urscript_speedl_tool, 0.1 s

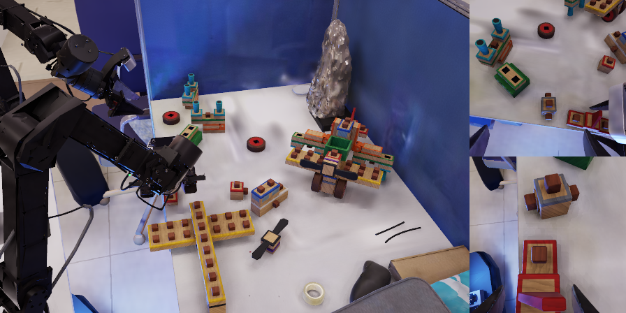R -154 709 777, -9 71 70, 99 -1 13, 54. L -230 548 877, 75 62 21, 33 -8 -94, 76. Camera 740, 0 63 78, 100 0 0

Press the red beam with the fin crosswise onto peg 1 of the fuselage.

speedl(in_tool([0.000, 0.000, 0.000, 0.00, 0.00, 0.00]), a=5) # right
rq_move(123) # right
speedl(in_tool([0.000, 0.000, 0.000, 0.00, 0.00, 0.00]), a=5) # left
rq_move(30) # left
